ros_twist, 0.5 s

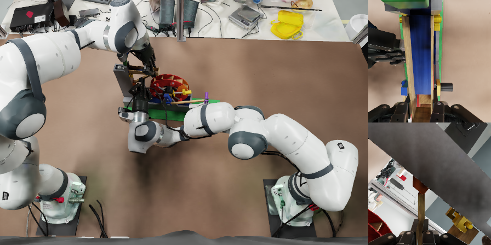R 473 188 211, 99 2 15, -13 64 76, 9. L 480 124 271, -3 -22 -98, 100 -8 -1, 31. Camera -186 -5 1092, 45 -1 -90, 1 -100 2

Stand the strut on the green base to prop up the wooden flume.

right_twist: {linear: {x: 0.000, y: 0.000, z: 0.000}, angular: {x: 0.00, y: 0.00, z: 0.00}}
right_gripper: {position: 0.000}
left_twist: {linear: {x: 0.000, y: 0.000, z: -0.009}, angular: {x: 0.05, y: 0.00, z: 0.01}}
left_gripper: {position: 0.000}
